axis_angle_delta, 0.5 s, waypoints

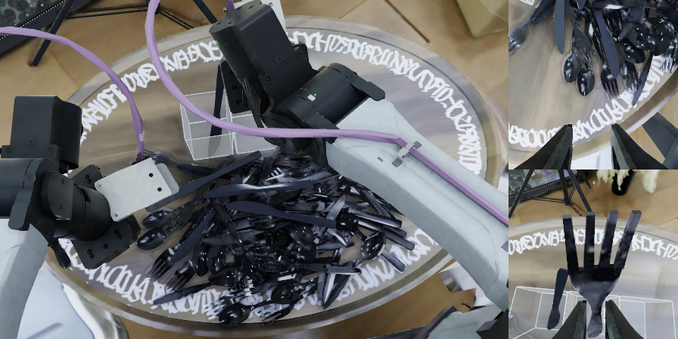R 413 -62 216, 71 2 -70, 4 -100 1, 12. L 244 142 171, 7 -24 -97, -94 -35 2, 25. Camera 68 12 805, 32 -7 -95, -21 -98 0

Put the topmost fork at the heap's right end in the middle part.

right position: -0.4 0.5 -5.1; rotation: 0.19 -0.98 -0.08 1.4; gripper: 0.0
left position: 0.0 0.0 0.2; rotation: -0.03 -0.62 0.78 0.7; gripper: 2.6
